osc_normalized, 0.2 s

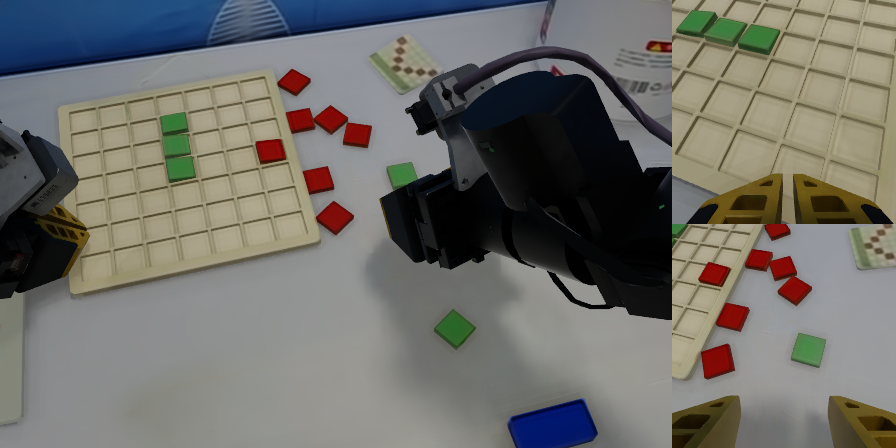R 280 -71 56, 73 25 -64, 27 -96 -7, 44. L 341 218 19, 27 -73 -63, -95 -32 -3, 4. Camera -40 95 546, 53 -15 -84, -27 -96 0

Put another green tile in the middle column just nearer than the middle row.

[-0.061, -0.094, -0.086, -0.033, 0.010, 0.032, 0.05, 0.003, 0.001, 0.000, 0.008, -0.010, -0.008, 0.92]
